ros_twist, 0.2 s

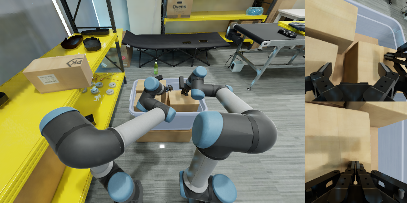R 640 -141 564, 39 17 -91, 92 -1 39, 1. L 573 14 622, 59 -31 -74, 5 -91 42, 85. Camera -120 77 1240, 69 3 -72, 2 -100 -2

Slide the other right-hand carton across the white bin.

right_twist: {linear: {x: -0.030, y: 0.016, z: 0.000}, angular: {x: 0.00, y: 0.00, z: 0.00}}
right_gripper: {position: 0.000}
left_twist: {linear: {x: 0.000, y: 0.000, z: 0.000}, angular: {x: 0.00, y: 0.00, z: 0.00}}
left_gripper: {position: 0.085}
